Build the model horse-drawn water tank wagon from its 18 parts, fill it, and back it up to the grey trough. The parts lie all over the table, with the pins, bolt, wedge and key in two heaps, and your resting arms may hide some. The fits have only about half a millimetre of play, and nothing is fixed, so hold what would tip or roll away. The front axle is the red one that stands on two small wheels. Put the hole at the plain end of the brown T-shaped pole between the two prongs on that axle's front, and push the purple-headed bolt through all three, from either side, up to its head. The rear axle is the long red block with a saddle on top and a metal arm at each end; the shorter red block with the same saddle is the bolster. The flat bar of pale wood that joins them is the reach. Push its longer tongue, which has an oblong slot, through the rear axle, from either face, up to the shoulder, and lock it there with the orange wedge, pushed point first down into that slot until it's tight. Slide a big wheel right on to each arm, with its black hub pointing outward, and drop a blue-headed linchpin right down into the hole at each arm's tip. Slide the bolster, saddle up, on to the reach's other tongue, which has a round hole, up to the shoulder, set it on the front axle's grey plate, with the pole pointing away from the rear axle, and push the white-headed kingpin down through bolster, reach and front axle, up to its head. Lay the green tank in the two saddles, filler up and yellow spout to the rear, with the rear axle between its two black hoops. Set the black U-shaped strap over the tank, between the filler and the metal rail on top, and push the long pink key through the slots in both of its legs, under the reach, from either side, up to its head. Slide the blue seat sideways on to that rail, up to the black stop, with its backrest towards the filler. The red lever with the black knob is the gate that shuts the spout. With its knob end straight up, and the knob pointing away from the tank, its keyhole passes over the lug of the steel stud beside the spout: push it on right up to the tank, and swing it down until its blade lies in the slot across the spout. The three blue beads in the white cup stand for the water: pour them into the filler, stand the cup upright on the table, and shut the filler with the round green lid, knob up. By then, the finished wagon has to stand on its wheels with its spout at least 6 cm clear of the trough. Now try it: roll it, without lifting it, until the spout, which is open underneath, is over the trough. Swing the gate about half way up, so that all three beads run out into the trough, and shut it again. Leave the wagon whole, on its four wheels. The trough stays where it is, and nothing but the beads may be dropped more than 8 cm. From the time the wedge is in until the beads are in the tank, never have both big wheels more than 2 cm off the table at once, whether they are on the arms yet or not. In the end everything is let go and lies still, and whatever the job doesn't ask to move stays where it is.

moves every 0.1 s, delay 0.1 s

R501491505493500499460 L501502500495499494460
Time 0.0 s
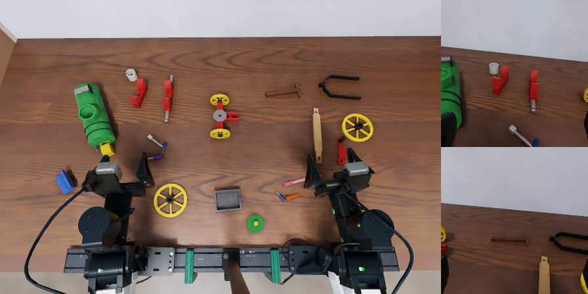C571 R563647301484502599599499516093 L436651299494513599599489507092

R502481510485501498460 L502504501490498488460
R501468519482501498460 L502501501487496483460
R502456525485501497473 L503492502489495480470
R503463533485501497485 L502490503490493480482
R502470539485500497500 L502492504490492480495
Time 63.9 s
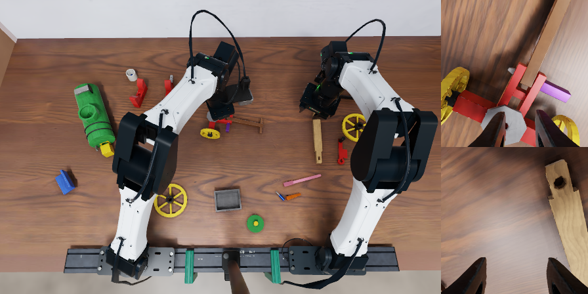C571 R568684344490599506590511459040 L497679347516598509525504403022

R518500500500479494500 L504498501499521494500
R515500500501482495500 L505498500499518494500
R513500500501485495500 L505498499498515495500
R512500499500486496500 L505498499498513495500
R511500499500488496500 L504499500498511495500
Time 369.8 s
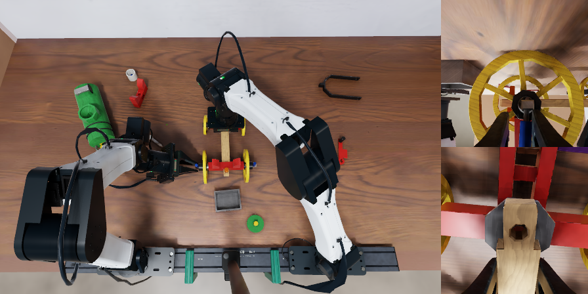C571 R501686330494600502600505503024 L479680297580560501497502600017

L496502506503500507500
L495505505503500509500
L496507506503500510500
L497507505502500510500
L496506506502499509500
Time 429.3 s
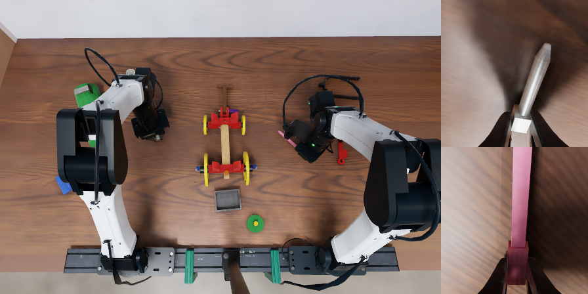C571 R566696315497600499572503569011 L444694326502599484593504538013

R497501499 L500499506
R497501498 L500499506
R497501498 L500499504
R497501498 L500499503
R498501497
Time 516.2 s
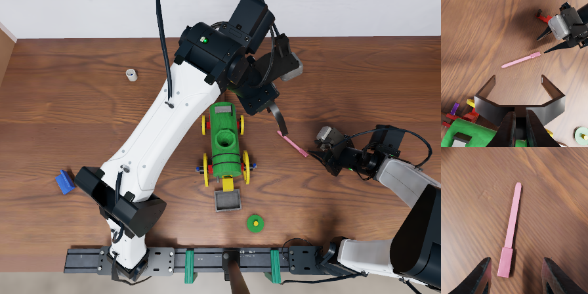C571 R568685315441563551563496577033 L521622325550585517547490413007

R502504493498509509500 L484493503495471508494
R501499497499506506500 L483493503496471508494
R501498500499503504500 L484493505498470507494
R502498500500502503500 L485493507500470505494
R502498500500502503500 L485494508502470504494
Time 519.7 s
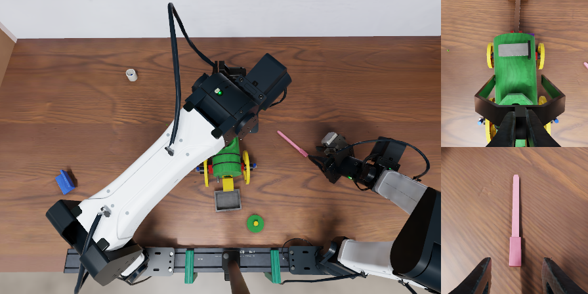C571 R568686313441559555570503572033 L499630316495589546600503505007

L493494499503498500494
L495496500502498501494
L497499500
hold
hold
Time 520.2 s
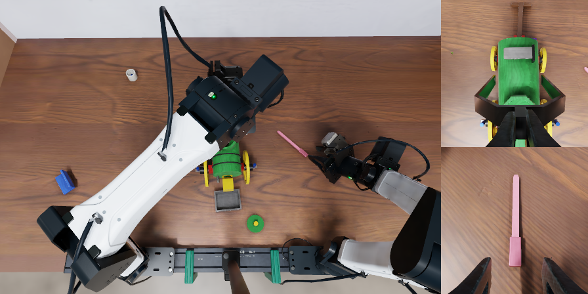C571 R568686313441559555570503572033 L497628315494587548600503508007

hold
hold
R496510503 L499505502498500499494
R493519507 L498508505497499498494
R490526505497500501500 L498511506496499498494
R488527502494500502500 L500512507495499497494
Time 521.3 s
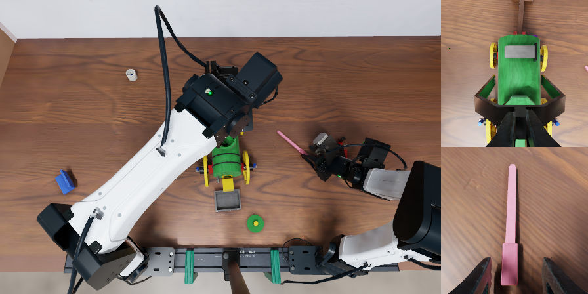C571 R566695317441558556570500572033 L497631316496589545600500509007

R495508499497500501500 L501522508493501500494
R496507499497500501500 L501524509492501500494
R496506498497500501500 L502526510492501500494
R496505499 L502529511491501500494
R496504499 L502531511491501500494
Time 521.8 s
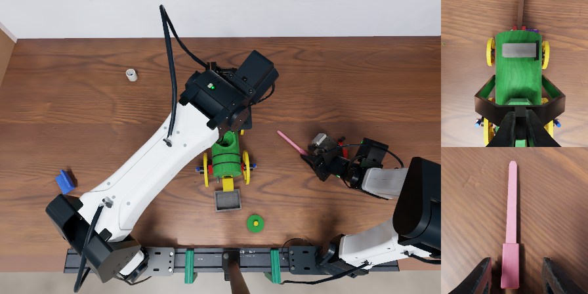C571 R566696317441558556570501572033 L497636318496591540600500509007

R496505499 L501532511490501500494
R497504499 L501532511490501500494
R499503499 L501533510490501499494
L501532510490501499494
L501525507492501499494
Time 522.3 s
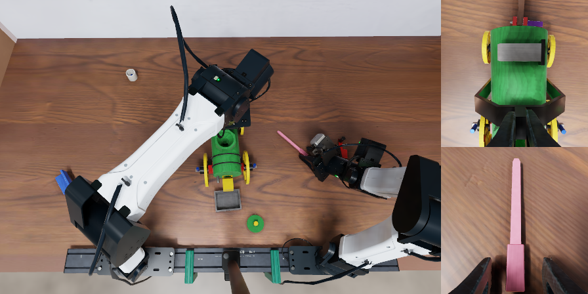C571 R565697317441559555570503572033 L497645321496595531600501509007

L501524506494502499494
L501522506495501499494
L500521505495501499494
L500521505495501499494
L500521504495501499494
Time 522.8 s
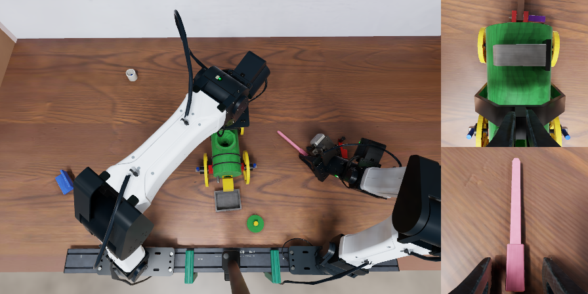C571 R565697317441559555570503572033 L497650322496596529600501509007

L500520504496501500494
L502519502496501500494
L503518502496501500494
L503516502496501500494
L503516502496501500494
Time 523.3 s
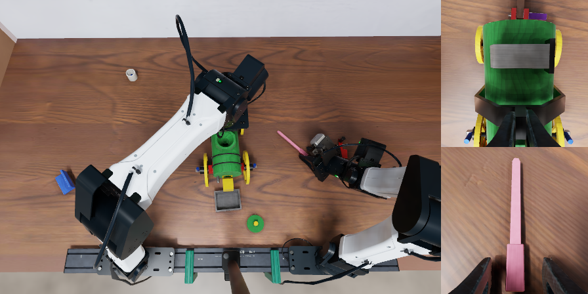C571 R565697317441559555570503572033 L497652322496596528600501509007

L503515502496501499494
L503514501496501499494
L503513501496501499494
L503512502497501499494
L502510502497501500494
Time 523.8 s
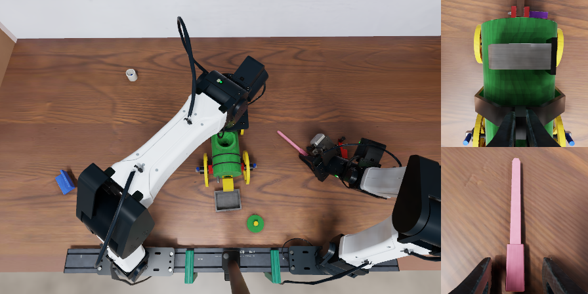C571 R565697317441559555570503572033 L497654322496596527600502508007

L502507501
L502503501
L501502501
L501502500
L502502500
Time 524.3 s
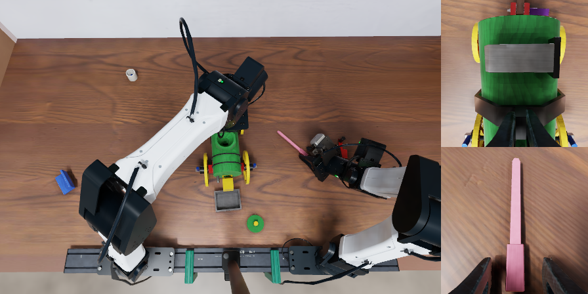C571 R565697317441559555570503572033 L497655323496596526600502508007

L502502500
L502502500
L501501499
L501502499
L501501499
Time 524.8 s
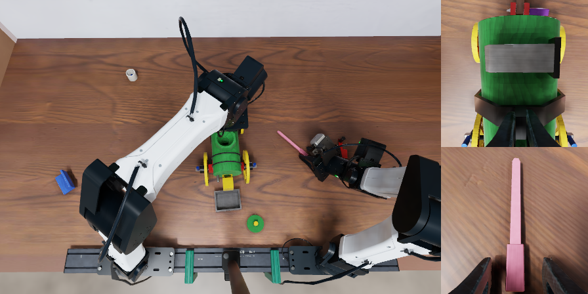C571 R565697317441559555570503572033 L497655323496596526600502508007

L502501499
L501501498
L501501498
L501501498
L501501498
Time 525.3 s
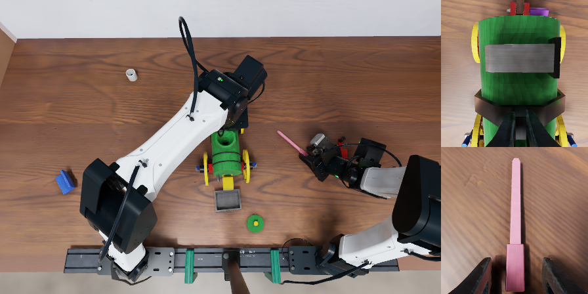C571 R565697317441559555570503572033 L497655323496596526600502508007

L501501498
L500501498
hold
hold
hold
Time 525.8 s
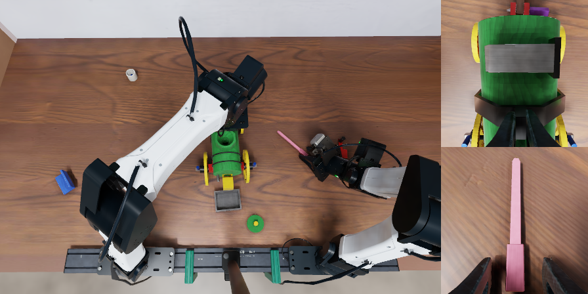C571 R565697317441559555570503572033 L497655323496596526600502508007

hold
hold
hold
hold
hold
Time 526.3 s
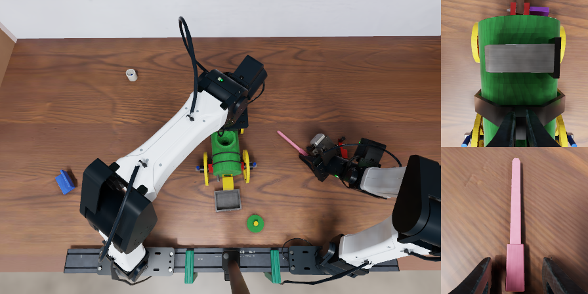C571 R565697317441559555570503572033 L497655323496596526600502508007

hold
hold
hold
hold
hold
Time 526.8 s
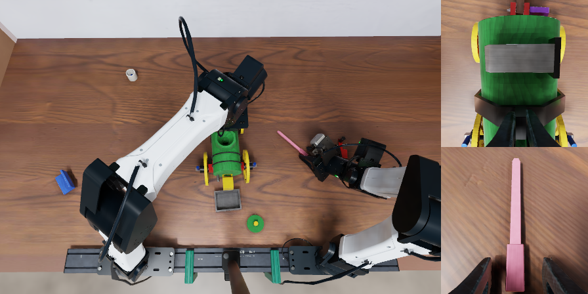C571 R565697317441559555570503572033 L497655323496596526600502508007

hold
hold
hold
hold
hold
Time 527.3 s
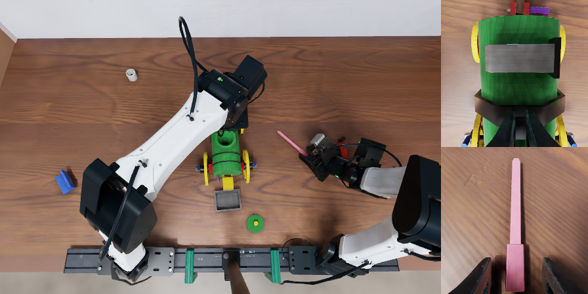C571 R565697317441559555570503572033 L497655323496596526600502508007

hold
hold
hold
hold
hold
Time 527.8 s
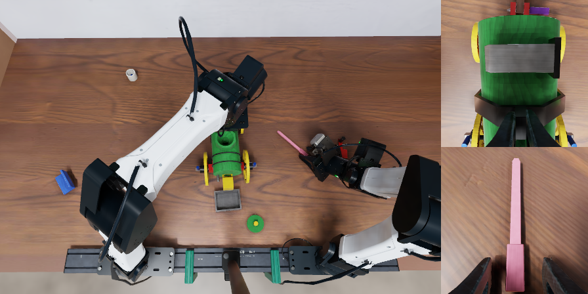C571 R565697317441559555570503572033 L497655323496596526600502508007

hold
hold
hold
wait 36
R500500500500500500467
R500500500500500499467
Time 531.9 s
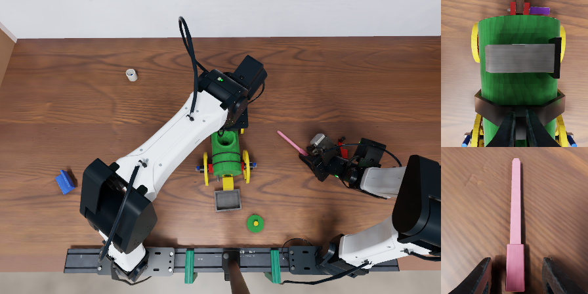C571 R564697317440559555569503572012 L497655323496596526600502508007

R501500501500500499490
R501500501500501499491
R501500501500501499491
R501500501500501499491
hold
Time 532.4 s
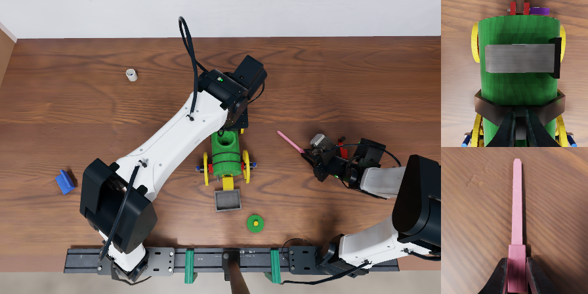C571 R564697317440559555569503572011 L497655323496596526600502508007

hold
hold
hold
hold
hold
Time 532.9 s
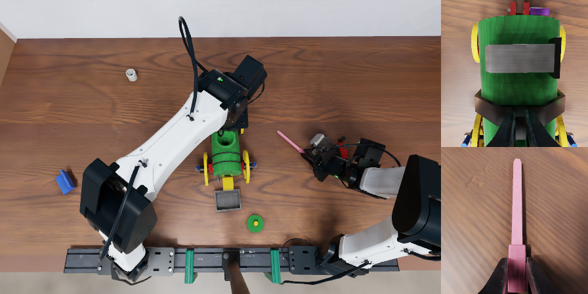C571 R564697317440559555569503572011 L497655323496596526600502508007

R500490501500498499490
R499481503500497499490
R497475510501491498490
R497471520504486496490
R495472526508480495490
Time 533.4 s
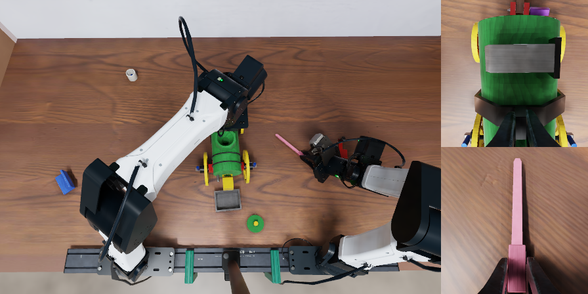C571 R562695315438564545566512574011 L497655323496596526600502508007

R492472529510476496490
R489476529511474498490
R486480527511472500490
R484481525512472502490
R482480526513472504490
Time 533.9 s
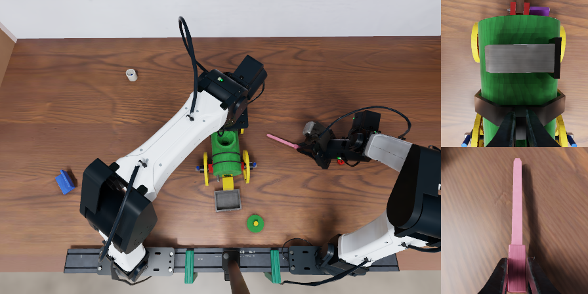C571 R559691320431568525544512589011 L497655323496596526600502508007

R481481525514472507490
R480482524514472509490
R479485522514474510490
R478486522515475512490
R483486520514483511490
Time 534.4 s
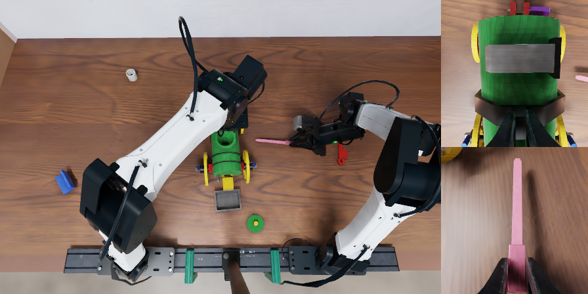C571 R552690323424565499510514599011 L497655323496596526600502508007

R485487519513488510490
R486487516511492510490
R485487515509494510490
R486488514507496509490
R487487513506498509490
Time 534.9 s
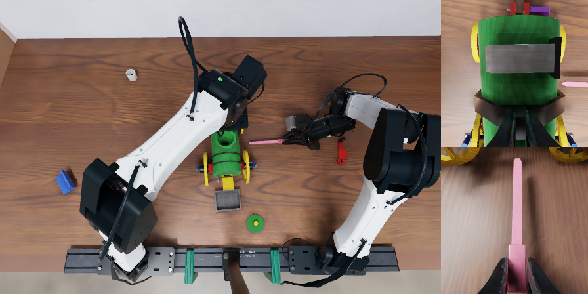C571 R546691325422562490493507599011 L497655323496596526600502508007

R487486514506499508490
R487487513505500508490
R489487513505501508490
R491487514505502508490
R492487513505502508490
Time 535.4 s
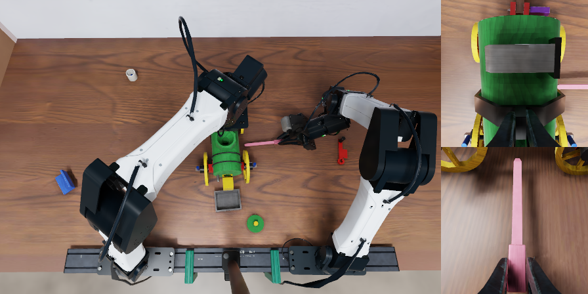C571 R543691325422562488490507599011 L497655323496596526600502508007

R493487512504502508490
R494487512504502508490
R495487512504502508490
R495487512504503508490
R495487512504503507490
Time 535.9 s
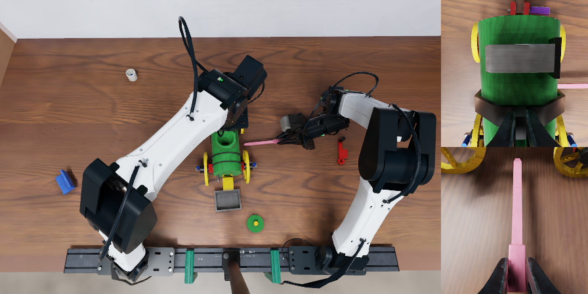C571 R542690325422561488490506599011 L497655323496596526600502508007

R496488511503502507490
R497490509503502505490
R499493508503501503490
R500497502
hold
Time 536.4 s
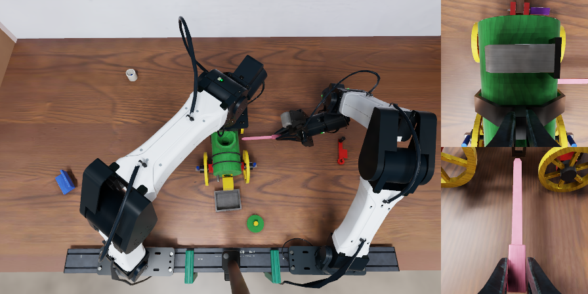C571 R541688328418557491491502600011 L497655323496596526600502508007

hold
hold
hold
hold
hold
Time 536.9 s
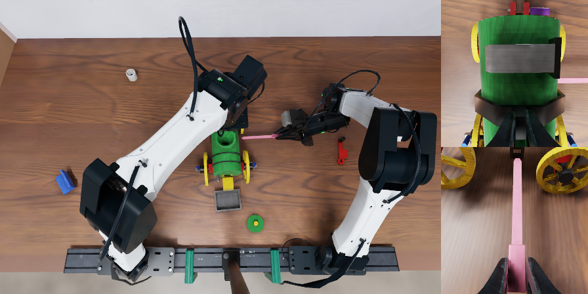C571 R541687328418556492491502600011 L497655323496596526600502508007

hold
hold
hold
hold
hold
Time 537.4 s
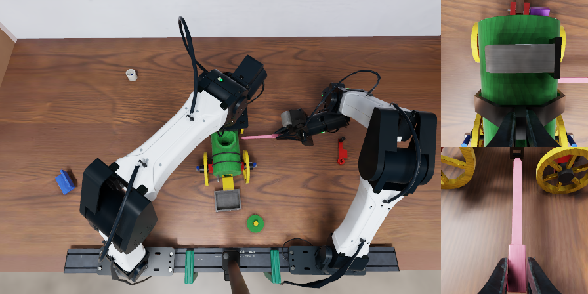C571 R541687328418556492491502600011 L497655323496597526600502508007

hold
hold
hold
hold
hold
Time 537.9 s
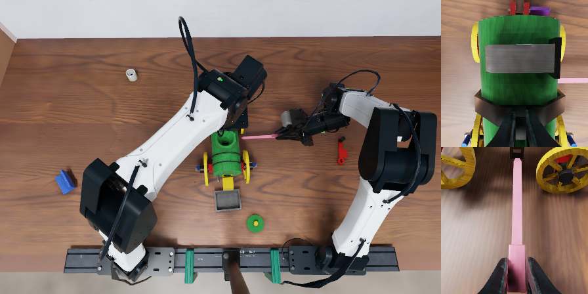C571 R541687328418557492491502600011 L497655323496597526600502508007

hold
hold
hold
hold
hold
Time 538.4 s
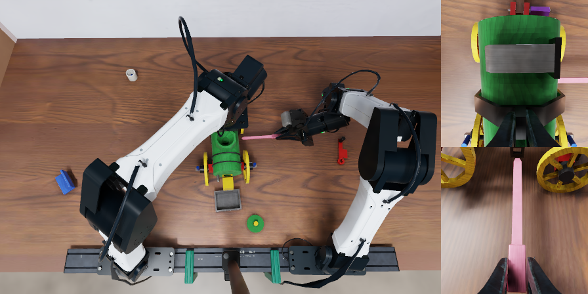C571 R541688328418557491491502600011 L497655323496597526600502508007

hold
hold
hold
hold
hold
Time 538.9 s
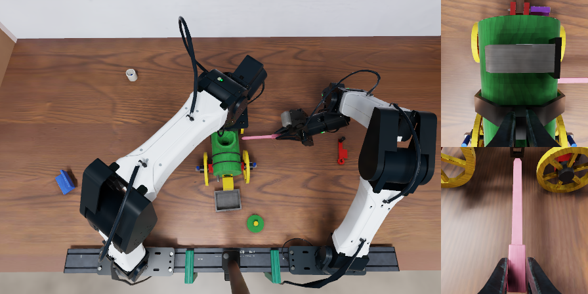C571 R541688328418557491491502600011 L497655323496597526600502508007

hold
hold
hold
hold
hold
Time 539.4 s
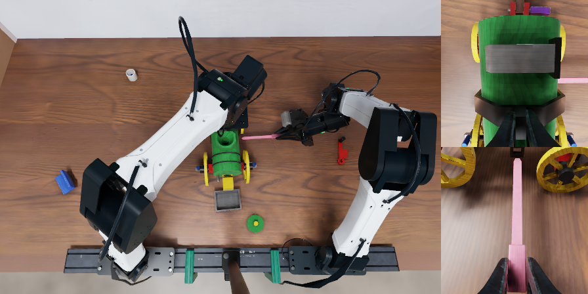C571 R541688328418557491491502600011 L497655323496597526600502508007

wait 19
R496500500499500501490
R493500499499501502490
R493500499
R492500497498501503490
R490500494497501503490
R492500493497500503490
